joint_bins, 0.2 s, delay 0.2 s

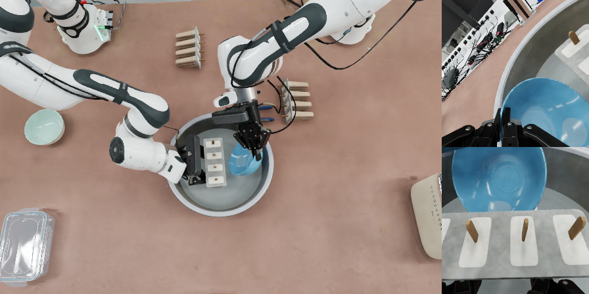R joints -9 65 50 -99 -8 162 -71, 556 -25 33, -4 67 -74, 100 5 0, 61. L joints -9 41 -47 -114 105 109 -84, 554 123 133, 82 21 -53, -22 -74 -63, 7. Camera 830 29 1042, -32 -2 -95, 2 100 -3

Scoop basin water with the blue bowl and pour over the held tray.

128 128 128 128 128 128 128 60 140 120 123 123 123 142 124 1
